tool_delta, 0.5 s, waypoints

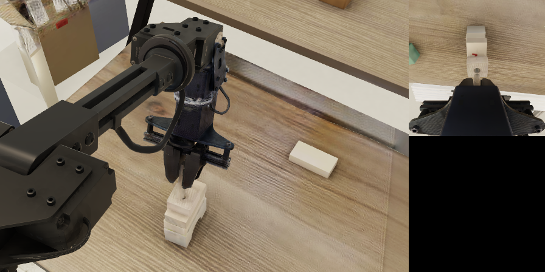R -24 473 330, -13 94 -32, 91 -2 -41, 8. Camera 591, 0 78 63, 100 0 0

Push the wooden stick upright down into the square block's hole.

R510500504500501500492
